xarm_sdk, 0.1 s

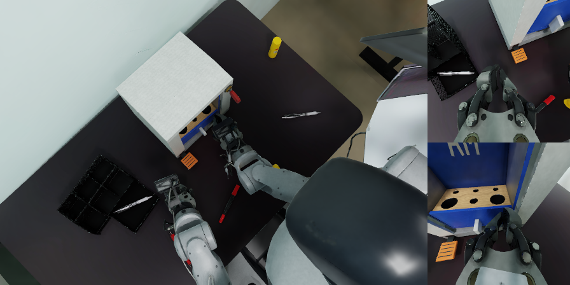R 480 -105 111, 96 -20 -21, -21 -98 0, 0. L 410 143 111, 69 -26 -67, -36 -93 -1, 0. Camera 253 126 1334, 14 -13 -98, -70 -71 0
right.set_servo_cartesian([479.7, -105.3, 110.9, 179.4, -78.1, -11.4])
right.set_gripper_position(0)
left.set_servo_cartesian([409.8, 142.8, 111.1, -179.5, -47.6, -21.5])
left.set_gripper_position(0)

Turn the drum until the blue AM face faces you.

right.set_servo_cartesian([485.3, -110.5, 113.4, 180.1, -78.3, -12.7])
left.set_servo_cartesian([409.8, 141.9, 113.1, -179.6, -47.8, -21.5])
